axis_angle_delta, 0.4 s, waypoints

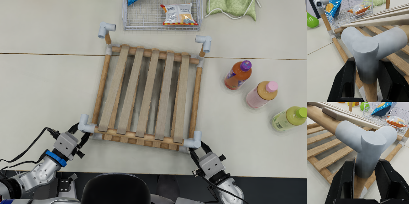R 178 -169 121, 83 50 -26, 54 -83 14, 23. L 229 140 123, 80 -54 -24, -59 -79 -17, 24. Camera 75 -54 947, 26 0 -96, 1 -100 0

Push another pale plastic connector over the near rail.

right position: -0.7 0.2 0.2; rotation: 0.88 -0.06 0.47 7.4; gripper: 1.1
left position: -0.5 -0.1 0.1; rotation: -0.88 0.23 -0.42 7.3; gripper: 1.1
